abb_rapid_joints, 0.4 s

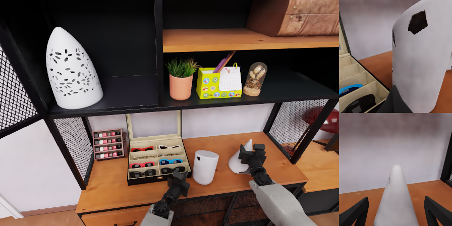R joints -16 -27 21 70 -31 12 -15, 770 -360 163, 99 -12 0, -12 -99 0, 67. L joints 4 3 -20 -77 4 -11 14, 645 -28 112, 84 -54 1, -54 -84 0, 0. Torso joints -170. Base. Camera 153 59 813, 82 0 -58, 0 -100 1
T_ROB_R: MoveAbsJ [-15.8,-26.9,20.7,69.9,-31.1,11.6,-15.2], vmax, fine, tool0;
T_ROB_R: g_MoveTo 67.4;
T_ROB_L: MoveAbsJ [3.6,2.8,-19.6,-77.1,4.1,-10.7,14.2], vmax, fine, tool0;
T_ROB_L: g_MoveTo 0.0;
Set_torso [-170.0];
Set_base [0.0,0.0,0.0];

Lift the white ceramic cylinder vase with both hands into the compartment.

T_ROB_R: MoveAbsJ [-15.9,-26.9,20.6,70.1,-31.1,11.3,-15.2], vmax, fine, tool0;
T_ROB_R: g_MoveTo 72.4;
T_ROB_L: MoveAbsJ [3.6,2.9,-19.6,-77.1,4.1,-10.7,14.2], vmax, fine, tool0;
Set_base [-0.2,0.0,0.0];
